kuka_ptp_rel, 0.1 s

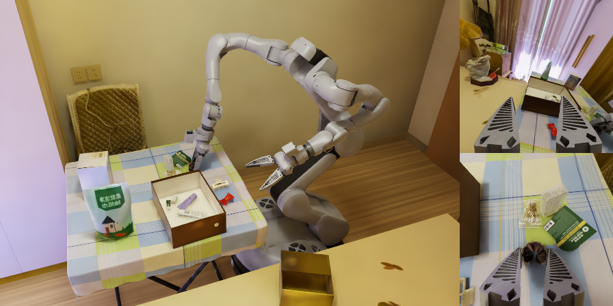R joints 57 -39 -148 -115 153 7 -42, 491 -197 22, 30 -4 -95, -14 -99 0, 67. L joints 126 -16 -8 -165 -16 24 -14, 345 247 237, 94 -3 -34, 8 -95 30, 119. Camera 910 1480 1286, -29 -77 -56, -94 35 0

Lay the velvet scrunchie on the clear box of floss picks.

R: PTP_REL {A1 0.01, A2 -0.03, A3 0.00, A4 0.06, A5 0.01, A6 -0.12, A7 0.00}
R: GRIP(61.3)
